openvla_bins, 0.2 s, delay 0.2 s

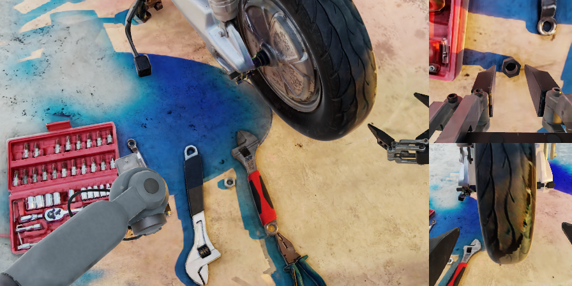R 294 -56 925, -50 -53 68, 83 -51 21, 101. L -138 166 1201, -5 26 96, 93 -35 14, 29. Camera 1191, 0 -39 -92

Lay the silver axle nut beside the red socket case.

128 128 128 128 128 128 255 127 129 129 128 128 128 86
